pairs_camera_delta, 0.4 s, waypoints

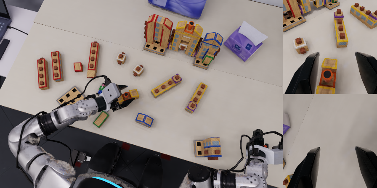R 403 150 742, 49 -37 79, 23 93 29, 48. L -47 -2 780, 80 -30 53, 48 84 -25, 49. Camera 857, 0 -29 -96

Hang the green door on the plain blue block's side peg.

R: position x=-5 y=+4 z=-7 rotation rx=+0.2 ry=+5.7 rz=-13.0 grip=+1 | L: position x=+0 y=+0 z=+1 rotation rx=+0.0 ry=+0.3 rz=-0.4 grip=+1
